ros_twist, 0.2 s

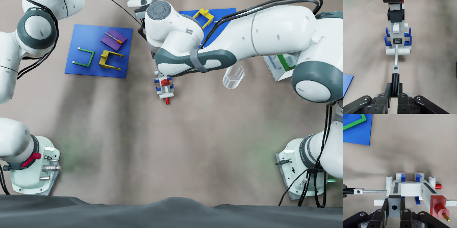R 335 36 125, 1 1 -100, -98 -21 -1, 21. L 463 63 62, -69 -16 -71, -22 98 -1, 14. Camera -172 1 1146, 29 0 -96, 1 -100 1

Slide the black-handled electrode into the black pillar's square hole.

right_twist: {linear: {x: 0.000, y: 0.000, z: 0.000}, angular: {x: 0.00, y: 0.00, z: 0.00}}
right_gripper: {position: 0.000}
left_twist: {linear: {x: -0.010, y: -0.005, z: 0.000}, angular: {x: 0.00, y: 0.00, z: 0.00}}
left_gripper: {position: 0.000}
